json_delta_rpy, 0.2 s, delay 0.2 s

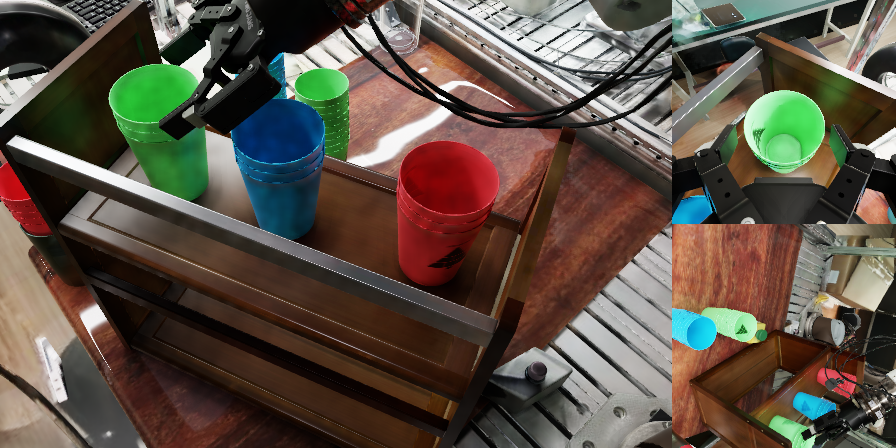R 523 245 384, 42 70 -58, 86 -51 1, 87. Camera 135 394 723, 45 -40 -80, -65 -76 1

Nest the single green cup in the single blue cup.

{"arm": {"position": {"x": 0.4, "y": 0.1, "z": -0.3}, "grip": 0.54}}
